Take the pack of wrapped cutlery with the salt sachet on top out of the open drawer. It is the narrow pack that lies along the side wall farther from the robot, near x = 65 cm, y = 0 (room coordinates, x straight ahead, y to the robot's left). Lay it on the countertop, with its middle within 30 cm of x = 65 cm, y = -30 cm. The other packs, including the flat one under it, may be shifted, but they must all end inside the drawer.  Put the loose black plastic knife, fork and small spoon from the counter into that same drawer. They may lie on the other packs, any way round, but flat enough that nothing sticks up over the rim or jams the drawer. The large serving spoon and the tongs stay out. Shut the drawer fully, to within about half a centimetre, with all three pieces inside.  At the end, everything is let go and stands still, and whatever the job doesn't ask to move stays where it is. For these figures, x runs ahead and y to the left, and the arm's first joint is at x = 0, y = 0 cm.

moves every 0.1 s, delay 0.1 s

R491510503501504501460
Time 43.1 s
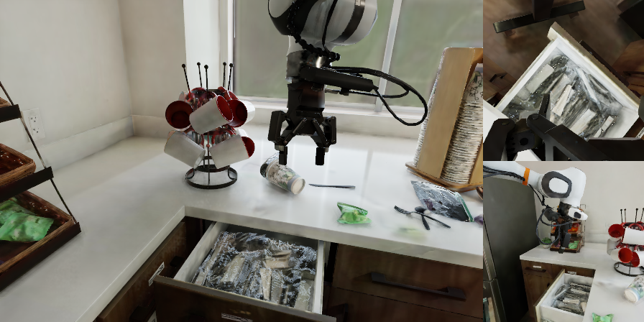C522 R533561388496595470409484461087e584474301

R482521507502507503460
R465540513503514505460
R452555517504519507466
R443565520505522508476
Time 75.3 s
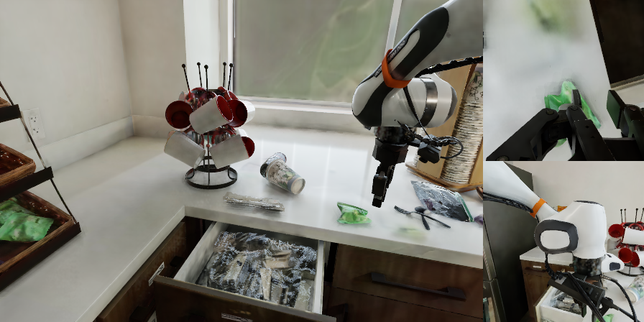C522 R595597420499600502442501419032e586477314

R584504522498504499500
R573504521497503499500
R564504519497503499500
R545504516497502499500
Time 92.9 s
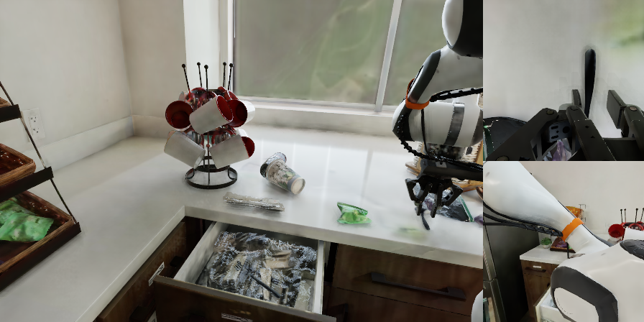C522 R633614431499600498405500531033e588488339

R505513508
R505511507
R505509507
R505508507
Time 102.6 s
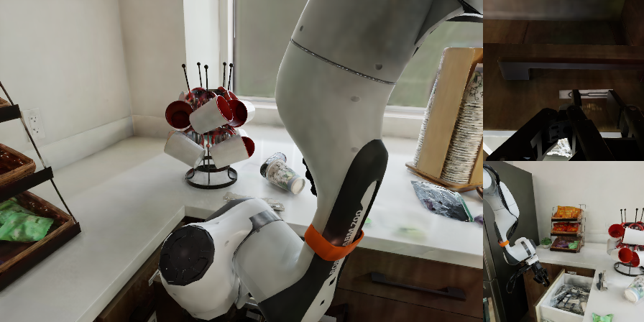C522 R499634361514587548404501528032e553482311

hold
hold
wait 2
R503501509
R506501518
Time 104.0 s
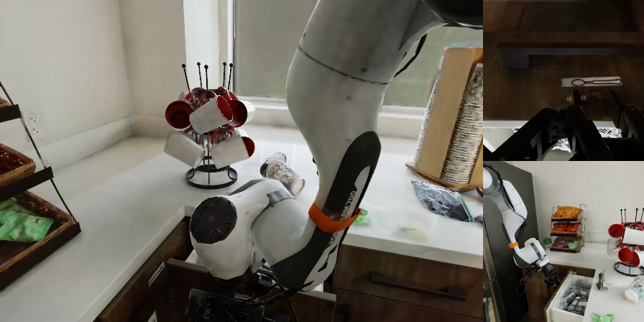C522 R506634383515586549404500529032e553484318

R520503579
R519503577
R518503574
R517503571
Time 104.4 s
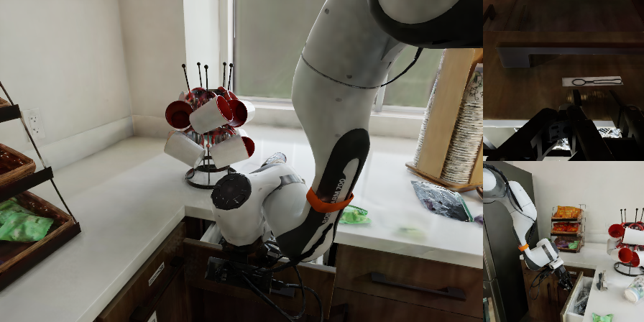C522 R512634404515586549404501529032e553488326

R515503564
R513503558
R510503548
R507503540
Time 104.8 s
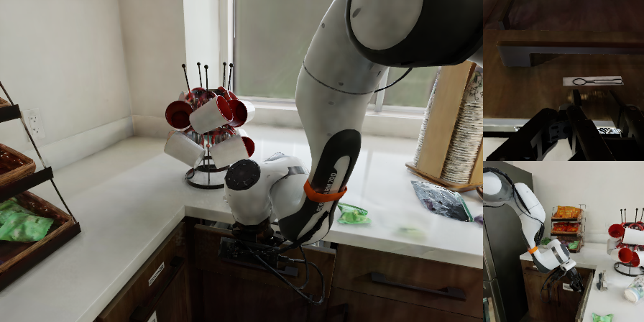C522 R517634421516586549404501529032e553491333

R504503531498498502500
R502503524498498502500
R501503519498498502500
R500503517498498503500
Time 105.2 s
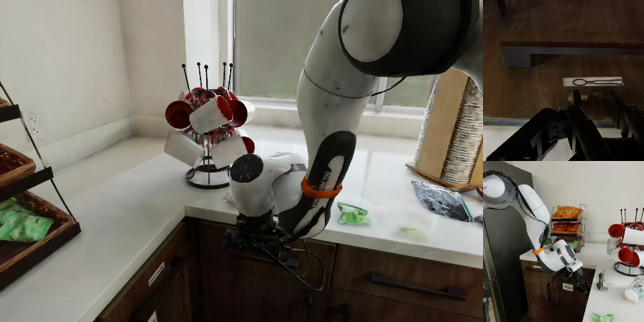C522 R519634428517586549404502529032e553494336

R499502513498498503500
R499501511498498503500
R499501510498498502500
R499500509498498502500
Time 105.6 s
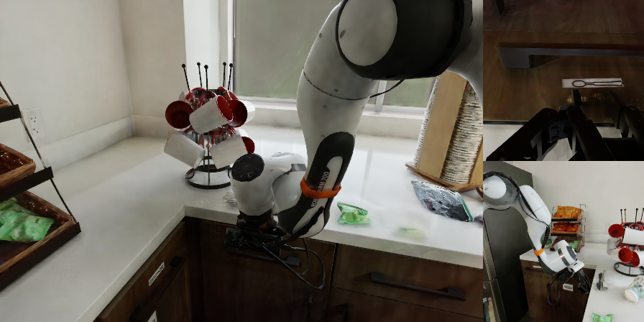C522 R520634430516586549404502529032e553495337

R499500509498499502500
R499500509499499503500
R499500509
R499500507
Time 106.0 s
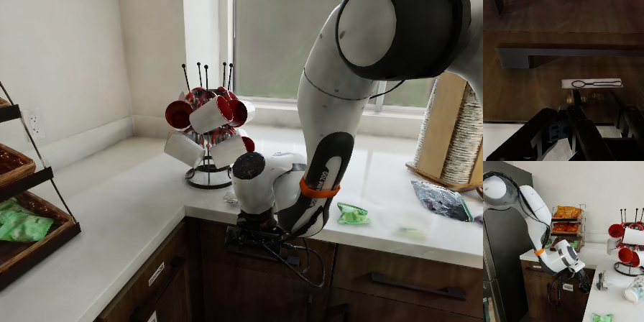C522 R520634431515586548404501528032e553495338

R499500505
R499499505
R500498505
R500498505
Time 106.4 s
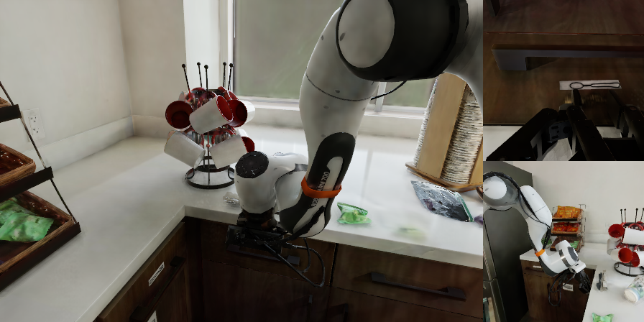C522 R519635431513587547404500527032e554495338

R500498504
R501498504
R501498504
R501498504
R501498504
R501498504
R498495493500500499540
R494492482500500499540
R490480465500500499540
R487469447500500499540
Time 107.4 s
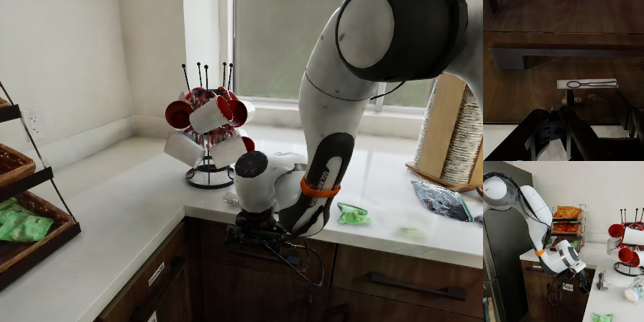C522 R518634431513587548404499527049e554495338

R488463438500501498533
R492459435500502498524
R499466443499502498514
R505475451499502498505
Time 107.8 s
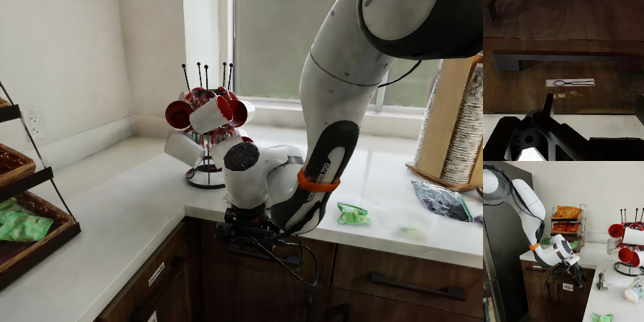C522 R512626423512586549403498526085e556489331

R509486462499502498500
R510494469498501497500
R509498473498501497500
R508500475498501497500
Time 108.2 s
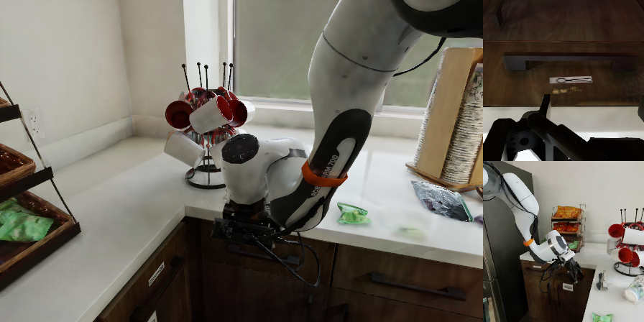C522 R512621418512586549404498527087e559485326

R507500476499501497500
R506499476
R505499478
R504498484
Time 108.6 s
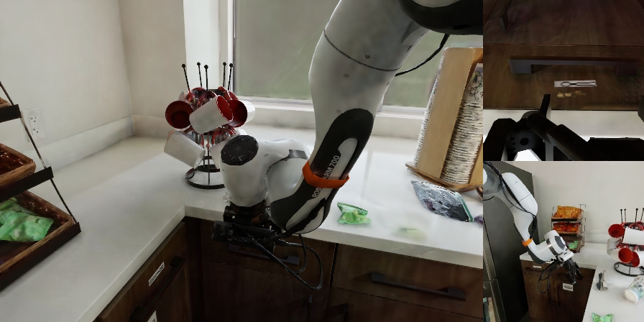C522 R513621415513587548404500527087e560484325

R503498491
R502499497
hold
R500502503
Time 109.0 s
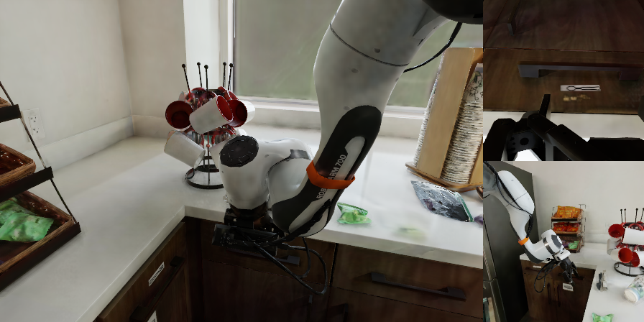C522 R514620411514587548404501527087e561483322

R499503503
R499503503
R499503503
R499503503
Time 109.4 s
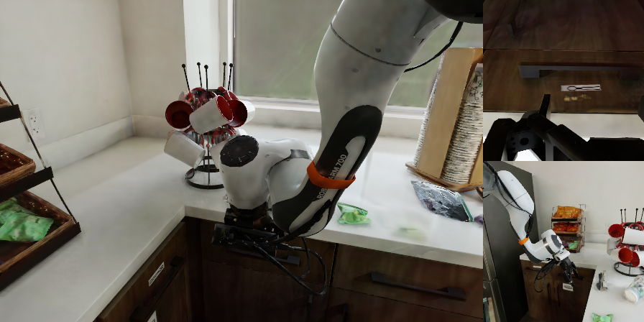C522 R514620411514587548404500528087e561483322

R499503503
R499502503
R499502503
R498501503
R498500503
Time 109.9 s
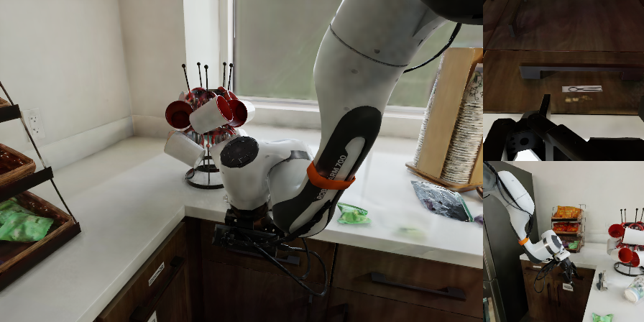C522 R514621411515587548404501528087e561483322

R498500502
R498500502
hold
hold
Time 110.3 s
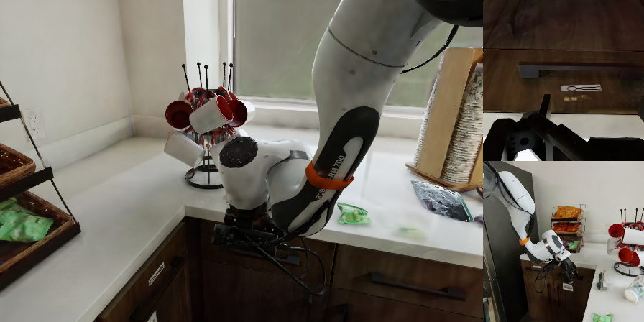C522 R514621412515587548404501528087e560483323

hold
hold
hold
hold
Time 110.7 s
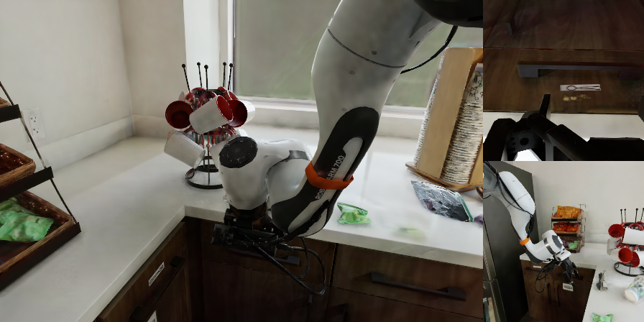C522 R513621412515586548404501528087e560483323

hold
hold
hold
hold
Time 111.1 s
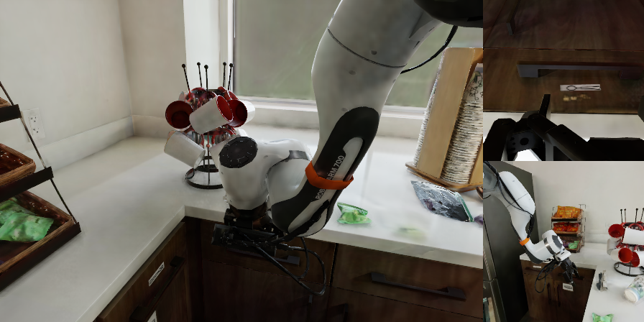C522 R513621412515586548404501528087e560483323

hold
hold
hold
hold
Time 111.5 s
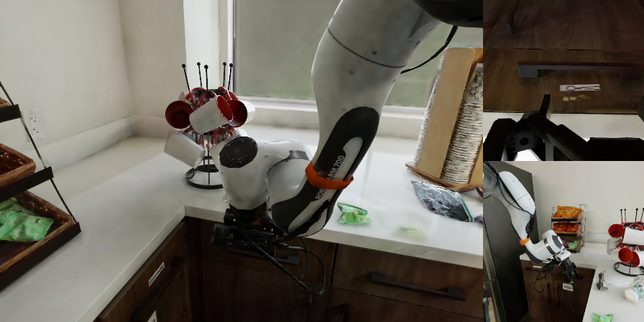C522 R513621412514586548404501528087e560483323

done
